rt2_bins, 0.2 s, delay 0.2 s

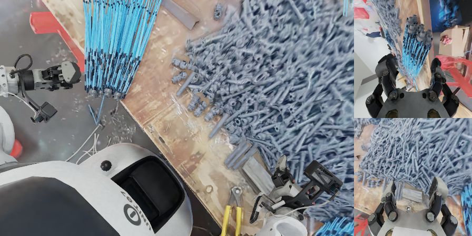R 453 -183 177, 77 26 -58, 23 -96 -13, 91. L 146 401 94, 77 -37 -53, -47 23 -85, 88. Camera 224 15 906, 10 13 -99, 78 -63 0

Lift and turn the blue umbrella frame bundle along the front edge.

0 116 198 127 157 135 153 64 128 128 128 128 128 128 70
